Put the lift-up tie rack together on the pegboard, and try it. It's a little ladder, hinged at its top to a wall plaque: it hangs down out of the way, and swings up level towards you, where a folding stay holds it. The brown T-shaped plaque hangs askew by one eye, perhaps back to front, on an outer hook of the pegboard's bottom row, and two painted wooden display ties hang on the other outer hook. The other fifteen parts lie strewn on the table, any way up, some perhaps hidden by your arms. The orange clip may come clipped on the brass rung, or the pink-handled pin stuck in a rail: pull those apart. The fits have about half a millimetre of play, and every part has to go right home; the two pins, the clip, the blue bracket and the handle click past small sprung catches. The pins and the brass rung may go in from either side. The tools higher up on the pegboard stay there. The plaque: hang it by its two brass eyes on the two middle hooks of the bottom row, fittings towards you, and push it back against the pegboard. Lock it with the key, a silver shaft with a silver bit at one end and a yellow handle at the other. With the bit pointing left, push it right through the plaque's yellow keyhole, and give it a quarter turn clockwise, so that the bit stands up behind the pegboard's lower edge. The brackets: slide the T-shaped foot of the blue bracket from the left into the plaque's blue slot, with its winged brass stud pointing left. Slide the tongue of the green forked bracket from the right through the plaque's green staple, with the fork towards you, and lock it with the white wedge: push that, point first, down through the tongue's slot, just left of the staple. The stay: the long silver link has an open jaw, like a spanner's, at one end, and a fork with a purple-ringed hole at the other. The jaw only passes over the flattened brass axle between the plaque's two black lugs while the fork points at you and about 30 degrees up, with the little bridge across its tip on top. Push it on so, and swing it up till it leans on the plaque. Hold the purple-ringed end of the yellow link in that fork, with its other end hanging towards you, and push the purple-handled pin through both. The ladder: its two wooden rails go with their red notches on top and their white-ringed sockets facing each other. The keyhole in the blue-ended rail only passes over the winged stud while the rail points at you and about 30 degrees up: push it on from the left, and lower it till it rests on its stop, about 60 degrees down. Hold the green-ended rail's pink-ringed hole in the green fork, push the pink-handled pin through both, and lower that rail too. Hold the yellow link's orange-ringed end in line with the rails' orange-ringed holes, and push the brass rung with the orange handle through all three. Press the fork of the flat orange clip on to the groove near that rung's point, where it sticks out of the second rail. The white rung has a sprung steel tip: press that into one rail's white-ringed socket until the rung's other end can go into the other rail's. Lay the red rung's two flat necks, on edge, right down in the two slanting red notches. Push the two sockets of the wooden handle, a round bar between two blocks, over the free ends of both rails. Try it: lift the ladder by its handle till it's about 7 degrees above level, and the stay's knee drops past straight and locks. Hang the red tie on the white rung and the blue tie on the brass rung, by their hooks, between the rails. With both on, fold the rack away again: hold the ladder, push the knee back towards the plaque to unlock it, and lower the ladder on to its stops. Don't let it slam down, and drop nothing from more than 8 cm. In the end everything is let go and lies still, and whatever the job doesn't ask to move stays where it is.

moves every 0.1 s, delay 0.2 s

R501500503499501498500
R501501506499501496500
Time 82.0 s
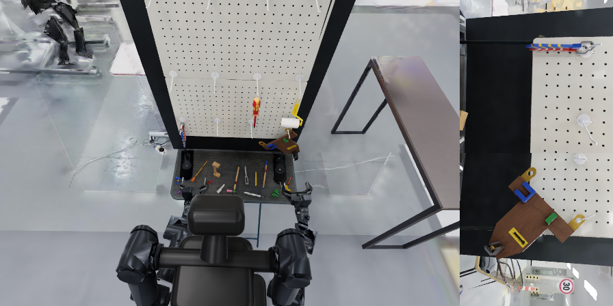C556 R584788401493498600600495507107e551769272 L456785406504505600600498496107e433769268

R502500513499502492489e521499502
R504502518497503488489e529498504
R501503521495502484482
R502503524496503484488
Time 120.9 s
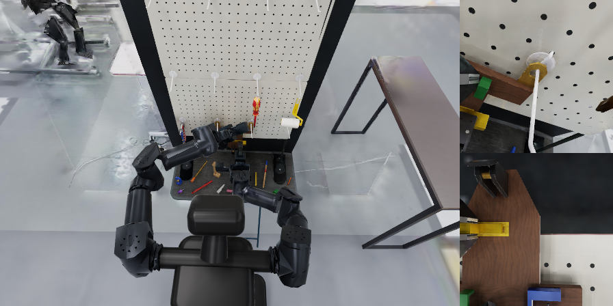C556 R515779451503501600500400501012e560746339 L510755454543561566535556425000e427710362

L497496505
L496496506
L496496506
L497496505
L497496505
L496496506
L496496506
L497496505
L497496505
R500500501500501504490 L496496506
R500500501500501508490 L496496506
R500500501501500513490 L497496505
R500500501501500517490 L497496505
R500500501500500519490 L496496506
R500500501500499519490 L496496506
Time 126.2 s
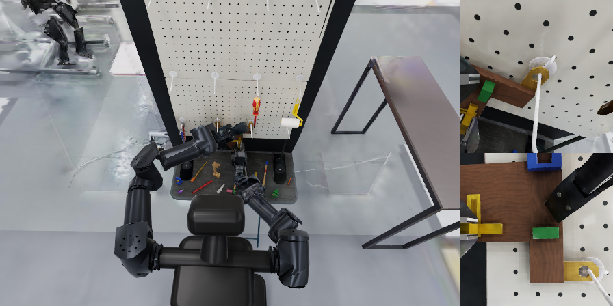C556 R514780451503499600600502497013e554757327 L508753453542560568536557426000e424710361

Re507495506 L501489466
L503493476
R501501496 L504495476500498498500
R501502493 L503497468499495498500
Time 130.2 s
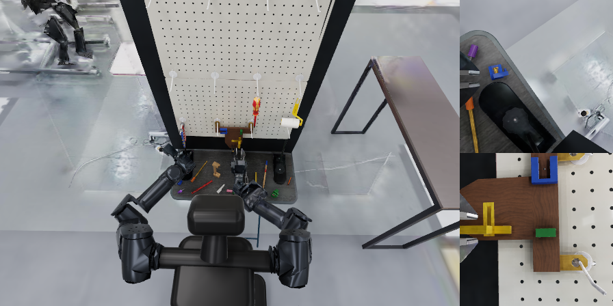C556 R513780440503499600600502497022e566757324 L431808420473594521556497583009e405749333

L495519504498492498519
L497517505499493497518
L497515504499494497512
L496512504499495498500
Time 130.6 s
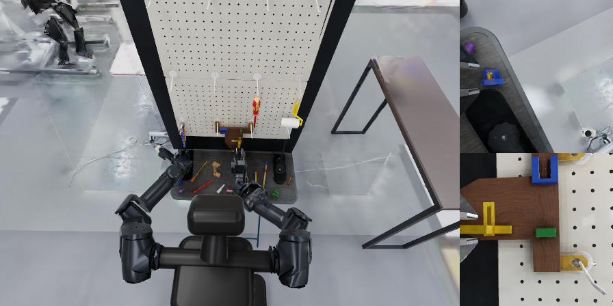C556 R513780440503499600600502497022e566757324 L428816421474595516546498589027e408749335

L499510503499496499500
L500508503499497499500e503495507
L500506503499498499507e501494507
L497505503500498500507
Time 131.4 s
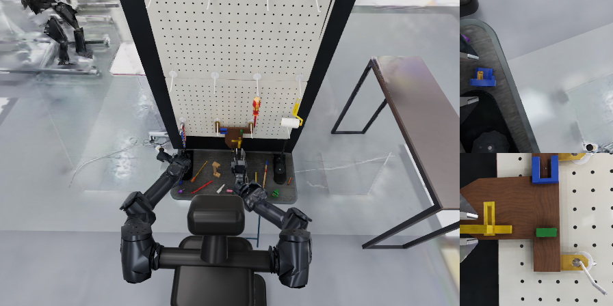C556 R514780440503499600600502497022e566757324 L425824423476596510536499593040e412748338

L502499501
hold
hold
hold
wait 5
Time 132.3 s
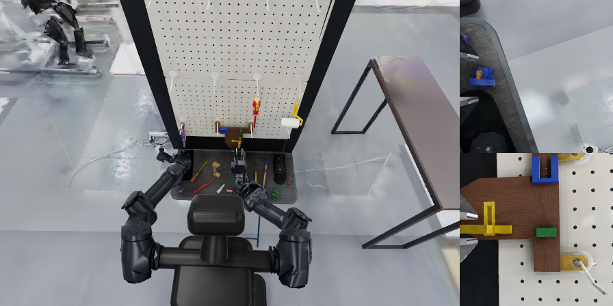C556 R514780440503499600600502497022e566757324 L426824423476597510536499593040e413747339

hold
L500505500500501500500
L499510500500502500500
L498517498499503500500
L498519497499503500500
L498517497
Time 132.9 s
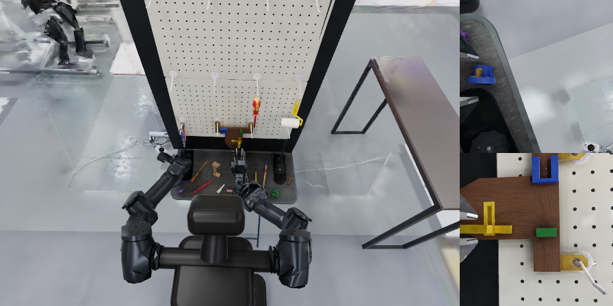C556 R514780440503499600600502497022e566757324 L426827423477597511538498593040e414747339

L498513498499502501500
L498510499
L498509499
L498508499
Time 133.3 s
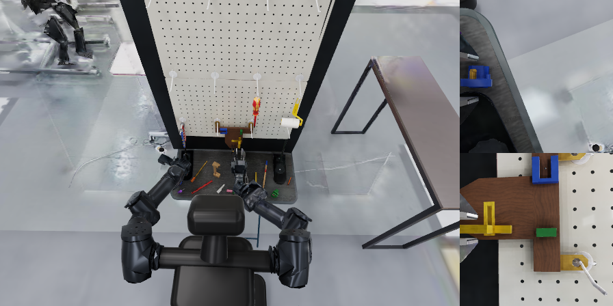C556 R514780440503499600600502497022e566757324 L425833423477597511540499592040e417747340

L498508499499501501500
L498508499
L498506499
L498506499
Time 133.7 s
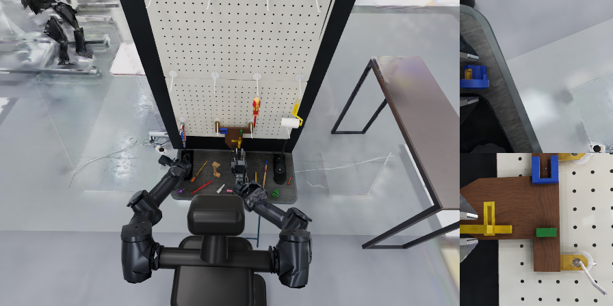C556 R514780440503499600600502497022e566757324 L425836423477597511541500591040e419747341

L498504500
L498502499
L499500499500501500460
L499501499500501500460
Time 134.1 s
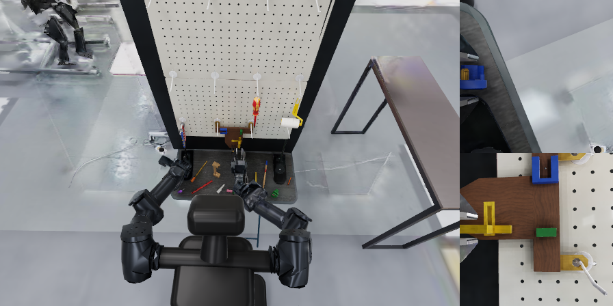C556 R514780440503499600600502497022e566757324 L425837423477597511540500591040e420747342

L498502498500501500472
L497503497499500501480
L497503497499500501480
L498503497499500500480
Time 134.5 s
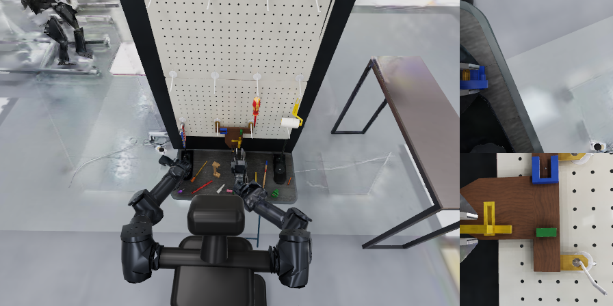C556 R514780440503499600600502497022e566757324 L425836424477597512541499591021e419747342

L498503497
L498503497
L498503497
L498503497
L498503497
L498502497
L498502497
L498503497
L498503497
L498502497
L498502497
L498503497
L498503497
R499502499499498500500 L498498497
R498503498498496501500 L498494496
R496505494497491502500 L498484496
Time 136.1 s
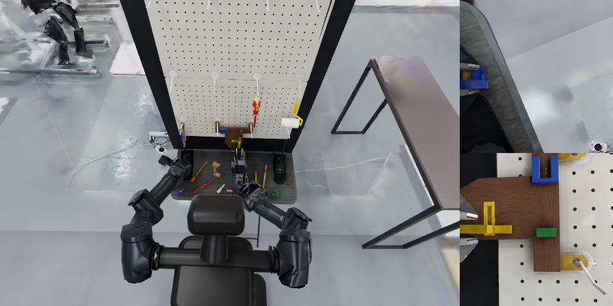C556 R513781440502500600600502498022e567756324 L425836423477597511541500591021e418747341

R494509491495487503500 L499476495501500501490
R495512490493485503500 L503472498504503503490
R494512490493484504500 L508473500507505504490
R495511491494484504500 L514475503510507506490
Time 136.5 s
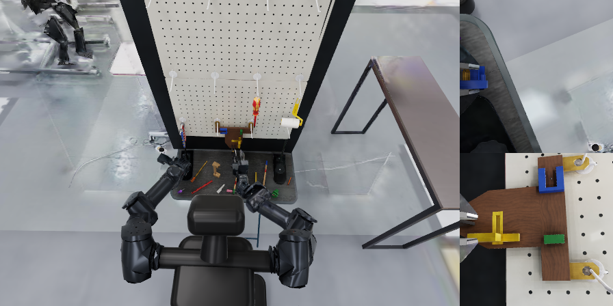C556 R511783438488505599599506512022e572756323 L425829422476596512542499591021e413748338

R495512491493484504500 L517477504512509508490
R495512493493484504500 L521478504513510509490
R496510496494484503500 L520478505513509509490
R497511498493484503500 L521479505513509509490
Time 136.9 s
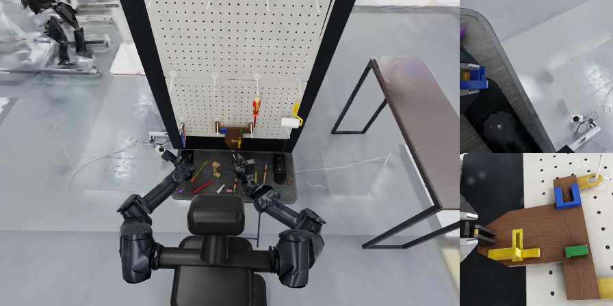C556 R508789434461514591591517537022e579753321 L431816425468589533553488584021e408750334

R498511499493484503500 L520478506514510509490
R498510499494485504500 L520479505513510509490
R497510499494485504500e497497507 L519478505513509509490
R496511498493484503500 L520477506514510509490
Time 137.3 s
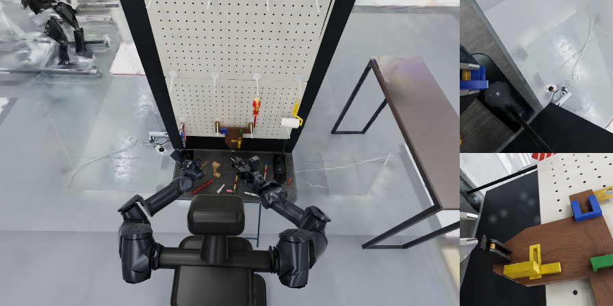C556 R505793433439520577579526556022e581750324 L439806429463575554566480573021e408751333

R496509500493485504500 L521476507514510509490
R497507501494486504500 L520477507514509509490
R496508500494487503500 L521476508514509509490
R496506500496491502500 L522476507513510509490
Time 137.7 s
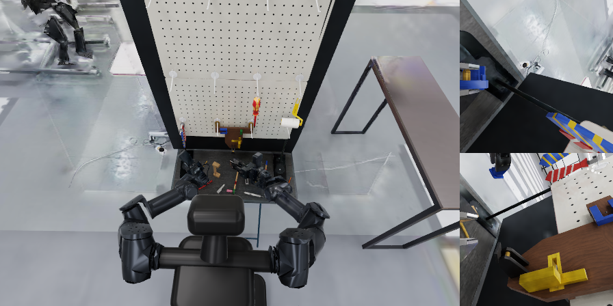C556 R504798431422522558562537569022e579748328 L447796432462557573577476559021e408751332

R497503501498494502500 L522475508514510508490
R497502500499497501500 L521475508514510508490
L521477507514509509490
L520476508514509509490e507503500
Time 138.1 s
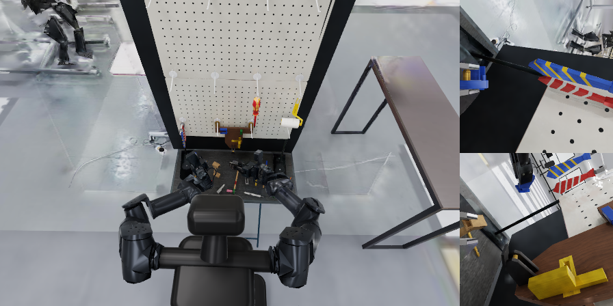C556 R503800431416523550554541573022e575747332 L456786435468536588588476542021e410751333

L521477507513509509490e506503500
L518479506513508509490
L520479507513509509490
L520476508514509509490
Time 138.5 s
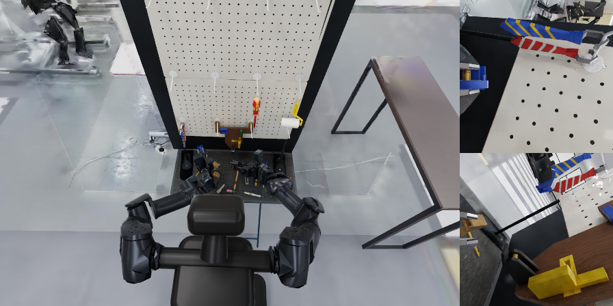C556 R503800431416523549554541573022e575747332 L464775438477512597595481525021e412751335

L520475508514509509490
L520476507514509510490
L518477507513509509490
L511486505508505505490
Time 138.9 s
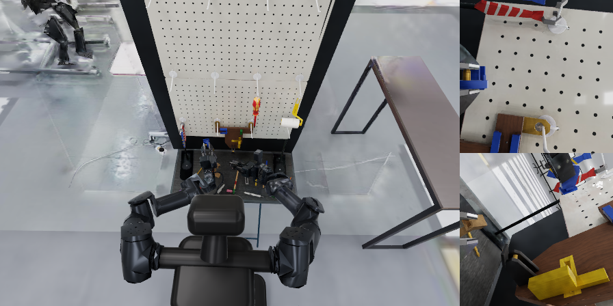C556 R503800431416523549554541573022e575747332 L472765441490490599599491509021e414750337

L509490505506503504490
L512489505507504504490
L510489506506504504490
L506493505504503503490
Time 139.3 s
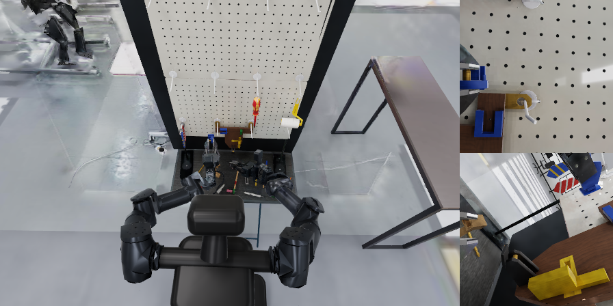C556 R503800431416523549554541573022e575747332 L477759444498478598600497501021e416748339

L505495505503502502490
L505497505
L505497505
L505497506502501501490
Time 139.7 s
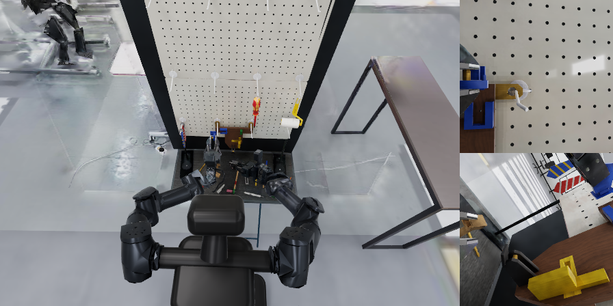C556 R503800431416523549554541573022e575747332 L480757446502474597600500498021e418748341

L503497505
L501498505
L502498505
L502498503
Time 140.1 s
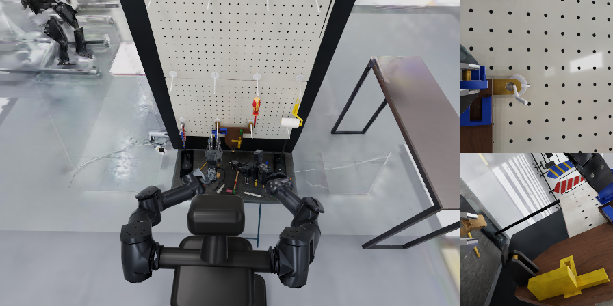C556 R503800431416523549554541573022e575747332 L481757448503473596600501497021e421747341

L501498501
hold
hold
L501499501
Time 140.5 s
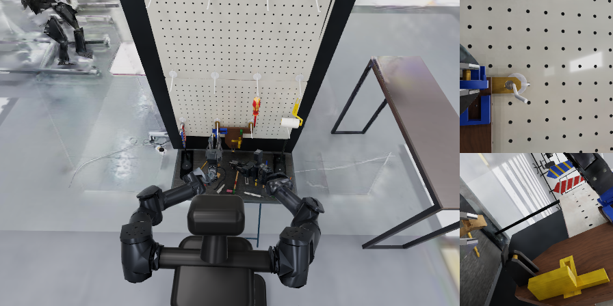C556 R503800431416523549554541573022e575747332 L481757448503473596600501497021e422747342

L502498502500500499490
L503498501
L503498501499499499490
L503499501
L503499500
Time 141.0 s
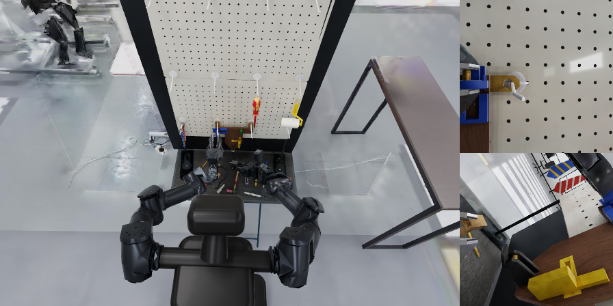C556 R503800431416523549554541573022e575747332 L482756449502474596600500498021e423747342

L503499500
L503500501
L504500501
L505500500
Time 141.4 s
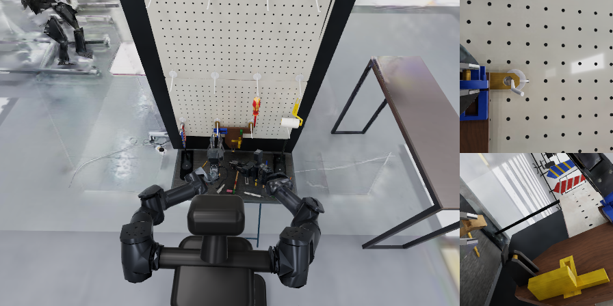C556 R503800431416523549554541573022e575747332 L483756449502474597600500498021e423747342

L505500500
L505500500
L505500500
L502499501
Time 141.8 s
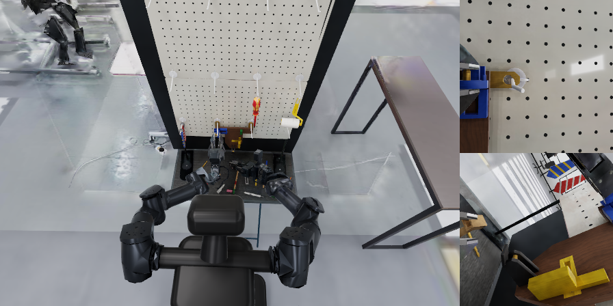C556 R503800431416523549554541573022e575747332 L485756449501474597600500499021e425747342

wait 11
L502499500
L504499500
L506499500
L508499500
L507499500
L507499500
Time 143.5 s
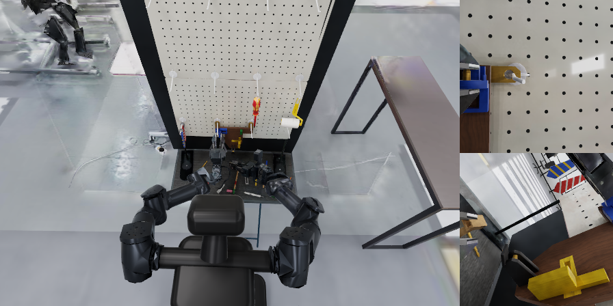C556 R503800431416523549554541573022e575747332 L486756449501474597600500498021e426747343

L507499500
L507499500
L507499500
L507499500
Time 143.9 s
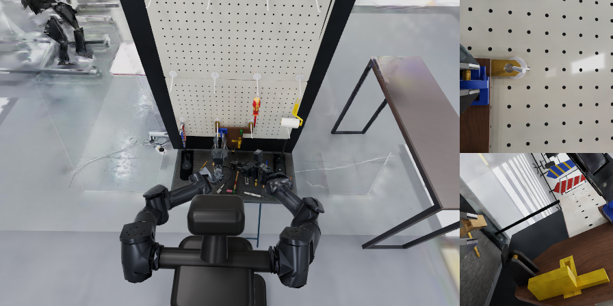C556 R503800431416523549554541573022e575747332 L489756449501474597600499498021e428747343

L506499500
L506499500
L505499500
L505499500
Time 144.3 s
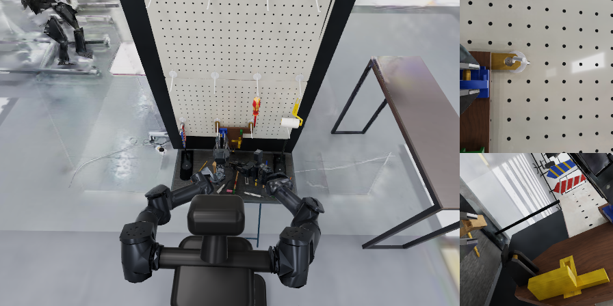C556 R503800431416523549554541573022e575747332 L491756449501474597600500498021e430747343

L503499500
L502499500
hold
hold
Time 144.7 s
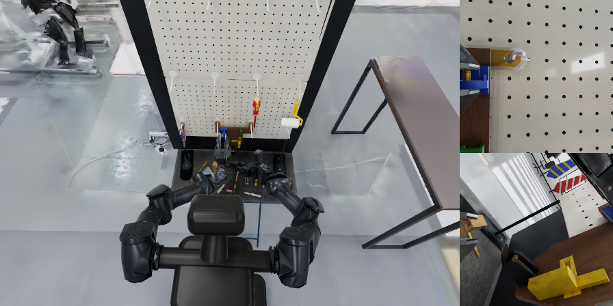C556 R503800431416523549554541573022e576746332 L491756449501474597600500499021e431747343

L502499500
L502499500
L502499500
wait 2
L502499500
hold
L502499500
L502499500
R505501497499499498500 L501499500500501500514
R510503495499499496500
R523508492498498490500 L501499500500500500508
R531512487496497486500 L499500500
R523505493498499491500
R522505493499499492506 L499501497
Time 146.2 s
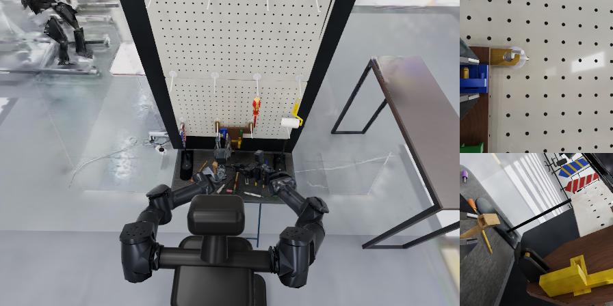C556 R509803427418535545557537573022e581744331 L492756449502474597600499498031e431747343

R526511487497497488506 L499502494
R528510490497498488500 L499503494
R528507490497498489500 L499506489
R529510486497497487500 L499507485
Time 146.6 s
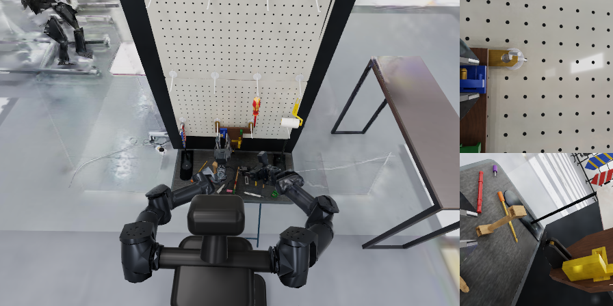C556 R519806423423548542560532574026e589740330 L492756448501474597600499498031e430747343

R528508490498498488500 L500508486
R527508490497498489505 L501507486
R530510487496497487505 L500507485
R527508490497498489500 L500507487
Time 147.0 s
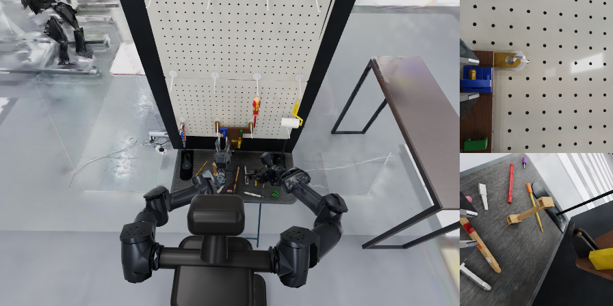C556 R529811418430562536561525575028e595735328 L491757443501474596600499499031e427749341

R527507490498498489500e508494495 L500506490
R530510487497497486500e508494495 L500505492
R525508489497498490500 L499505494
R525508489497497490506 L499504497
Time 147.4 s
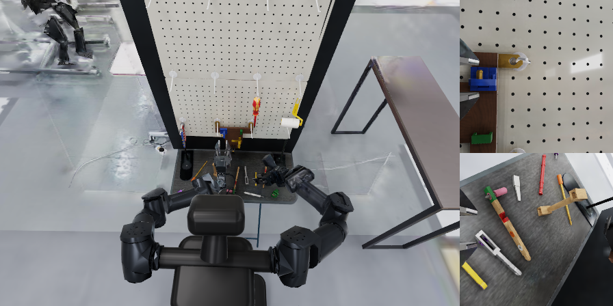C556 R541815413443576530563517576031e598731327 L492758439501474596600499498031e425749340

R530511486496497487506 L499503498
R526508489497498489500 L500503499
R525507489497498489500 L500503499
R528509488497497488500 L499503499
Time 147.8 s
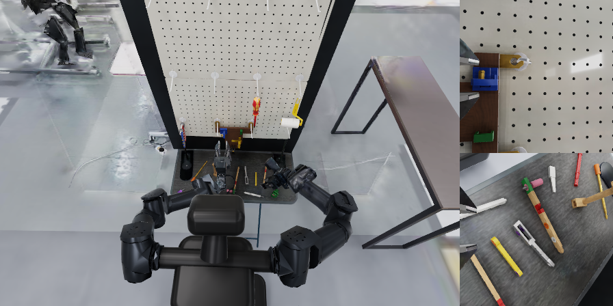C556 R551819408454585525562511578036e601729327 L491758438501474597600499498031e425750340

R525508489497497489500 L500502498
R521506490497498491506 L500503498e500497503
R516505492498499493506 L500503499e500497503
R515504494498499494500
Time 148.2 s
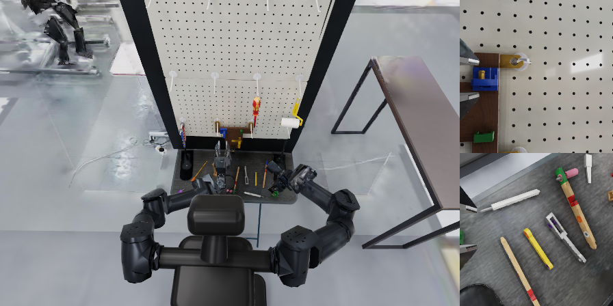C556 R561822403467593519560505580038e602727327 L492759438501475597600499498031e425749340

R512504495499499495500
R510503496499499496500
R509503496499499497500
R507502497499500497500
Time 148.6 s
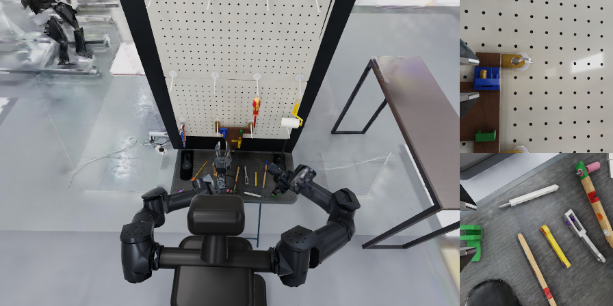C556 R565824401474595517559502581041e602726327 L492759438502474597600499498031e425749341

R508502496499500497500
R507502497499499497500
R507502497
R504501498
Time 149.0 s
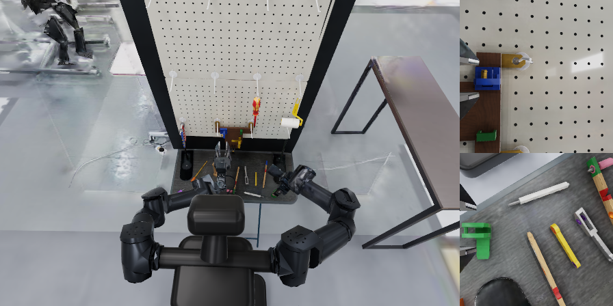C556 R568825400478596516558500581041e602725327 L492759438502474597600500498031e424749341

R503500499
R502500499
hold
hold
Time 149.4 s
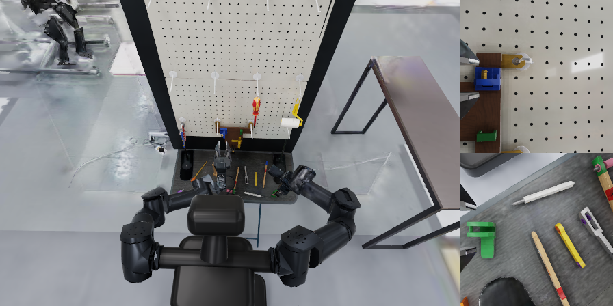C556 R569825399478596515558500581041e602725327 L492759438502474597600500498031e424749341

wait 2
R500505500
R499510501
R498518500
R497520500
